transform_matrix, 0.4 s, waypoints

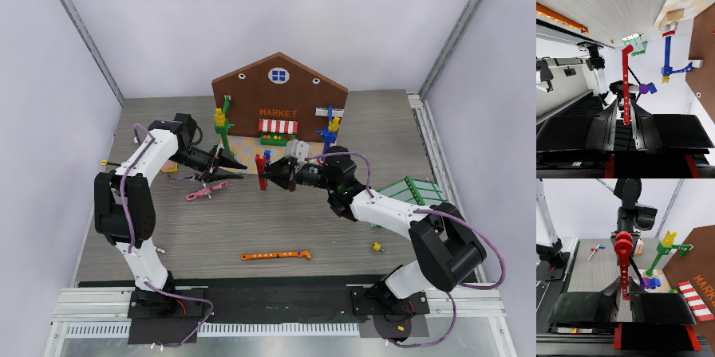R 286 28 225, 23 97 0, 97 -23 10, 12. L 301 92 205, -15 -86 -48, 96 -24 12, 23. Camera -162 7 966, 50 1 -87, -1 -100 -2
right matrix: -0.101 0.967 0.233 0.286 0.022 -0.232 0.973 0.028 0.995 0.104 0.002 0.225; gripper: 0.012
left matrix: 0.220 0.963 -0.152 0.301 0.448 -0.239 -0.862 0.092 -0.866 0.122 -0.484 0.205; gripper: 0.023

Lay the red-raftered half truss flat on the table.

right matrix: -0.103 0.967 0.233 0.286 0.021 -0.232 0.973 0.028 0.994 0.105 0.004 0.225; gripper: 0.000
left matrix: 0.628 0.776 0.056 0.288 0.524 -0.369 -0.767 0.147 -0.575 0.511 -0.639 0.212
